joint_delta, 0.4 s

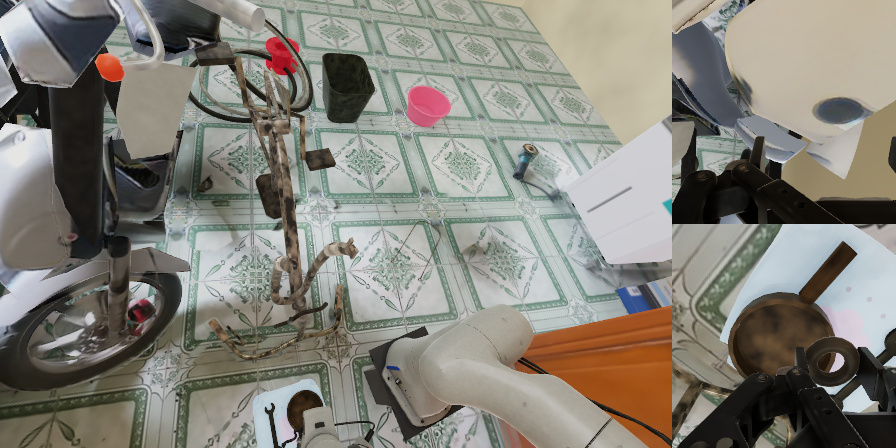R joints 7 -57 124 -152 95 141 14, -50 -64 236, 13 2 -99, -50 87 -5, 40. L joints 0 -34 38 -115 3 108 38, 357 734 829, 46 -1 -89, 3 100 0, 87. Camera 81 -3 1218, 39 -34 -86, -37 -91 19

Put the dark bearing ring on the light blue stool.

R470431560587566503485460 L500500500500500500500501
